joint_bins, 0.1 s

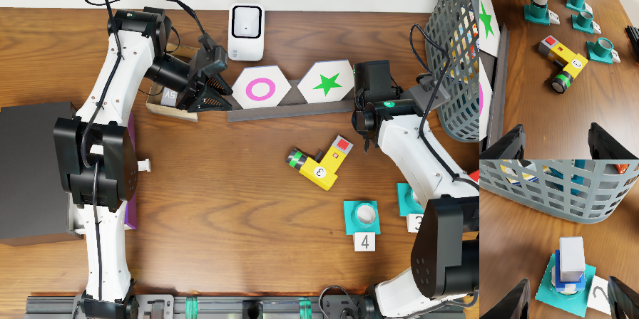R joints 5 100 66 -32 48 59, 391 -336 149, 36 -71 -60, -89 -45 0, 49. L joints -8 132 120 -87 61 80, 401 50 188, -20 -85 -48, -95 5 30, 42. Camera 26 34 900, 33 -2 -94, 0 -100 2

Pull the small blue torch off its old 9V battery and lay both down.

126 129 125 135 128 124 126 128 128 128 128 128 128 109
